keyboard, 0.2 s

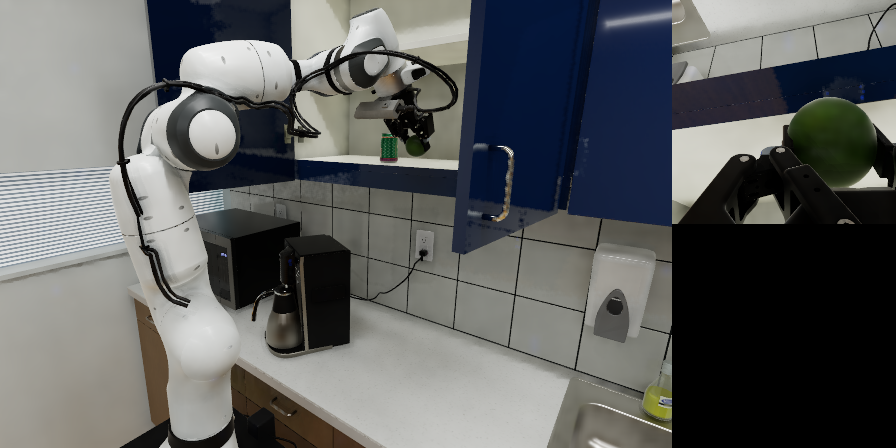R 214 39 997, 43 83 34, -62 0 78, 54. Camera 742, 0 24 97, 100 0 0

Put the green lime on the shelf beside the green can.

> d24 f5 w28 x41
